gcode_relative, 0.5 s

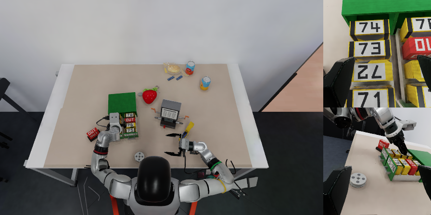R 230 -45 176, 6 100 -4, 97 -5 25, 79. L 368 240 98, 71 12 -69, 15 -99 -2, 73. Camera -108 -15 1107, 51 1 -86, 5 -100 2

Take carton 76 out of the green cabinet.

T1 G91 G1 X0.0 Y0.0 Z0.0 A0.0 B0.0 C0.0 S79.1
T2 G91 G1 X6.9 Y-33.9 Z0.1 A0.2 B-1.8 C0.2 S73.0
